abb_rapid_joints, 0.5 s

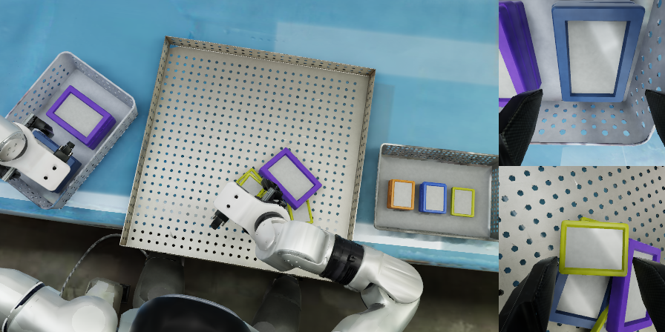R joints -62 -40 62 -28 82 69 -40, 256 -12 59, 46 33 -82, 87 -38 33, 57. L joints -69 94 -90 24 4 -33 -54, 227 372 81, 5 13 -99, -93 38 0, 78. Camera 135 -35 966, 19 5 -98, 25 -97 0
T_ROB_R: MoveAbsJ [-62.5,-39.9,62.4,-28.2,81.9,69.3,-39.7], vmax, fine, tool0;
T_ROB_R: g_MoveTo 57.3;
T_ROB_L: MoveAbsJ [-68.8,94.0,-90.2,23.9,3.6,-32.6,-53.7], vmax, fine, tool0;
T_ROB_L: g_MoveTo 77.9;

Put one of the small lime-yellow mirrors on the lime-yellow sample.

T_ROB_R: MoveAbsJ [-54.8,-43.1,55.8,-21.2,78.9,59.0,-49.4], vmax, fine, tool0;
T_ROB_R: g_MoveTo 37.9;
T_ROB_L: g_MoveTo 78.0;
